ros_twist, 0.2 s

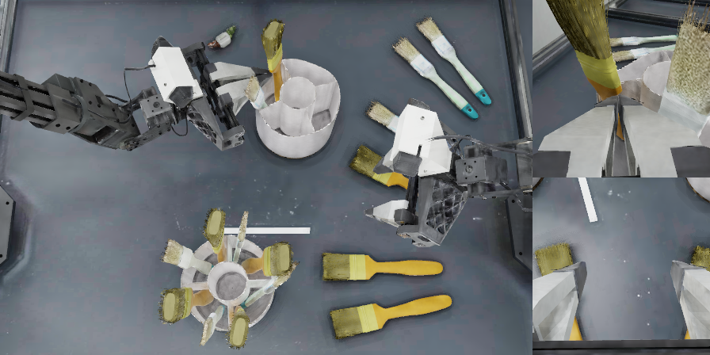R 36 -155 119, 8 60 -79, 96 -26 -10, 58. L 204 3 110, 41 -90 -12, -91 -42 1, 0. Camera -148 -4 822, 28 0 -96, -1 -100 0

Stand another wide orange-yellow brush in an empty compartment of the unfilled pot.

right_twist: {linear: {x: -0.112, y: -0.018, z: -0.029}, angular: {x: -0.32, y: 0.00, z: 0.35}}
right_gripper: {position: 0.058}
left_twist: {linear: {x: 0.000, y: 0.000, z: 0.000}, angular: {x: 0.00, y: 0.00, z: 0.00}}
left_gripper: {position: 0.000}
